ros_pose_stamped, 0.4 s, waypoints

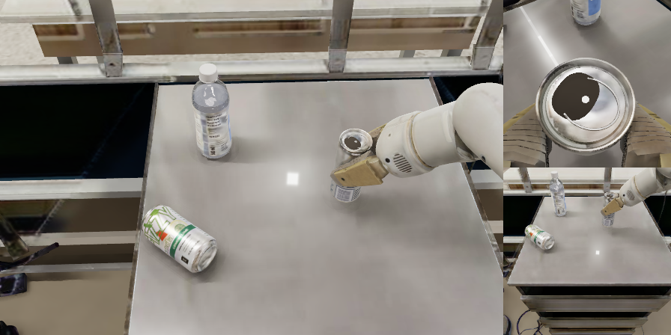R 664 -96 105, 38 60 -70, 84 -55 -1, 59. Camera 122 90 771, 63 -4 -78, -6 -100 0
pose: {position: {x: 0.6639, y: -0.0961, z: 0.1049}, orientation: {x: -0.812, y: -0.437, z: -0.339, w: 0.189}}
gripper: {position: 0.0590}

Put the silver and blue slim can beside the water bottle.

pose: {position: {x: 0.6656, y: -0.0793, z: 0.1124}, orientation: {x: -0.814, y: -0.428, z: -0.348, w: 0.181}}
gripper: {position: 0.0518}
